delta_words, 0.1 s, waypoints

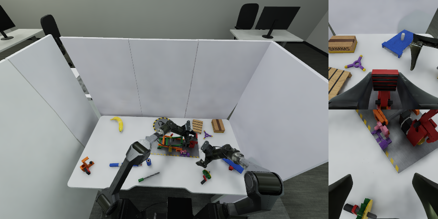R 243 855 365, -44 87 22, 60 10 79, 99. L 214 803 490, 87 49 -6, -7 0 -100, 38. Camera 944, 0 73 68, 100 0 0

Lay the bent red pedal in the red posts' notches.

R right 0 tipaway 0 open 1 L right 6 down 10 near 1 tipaway 0 close 10
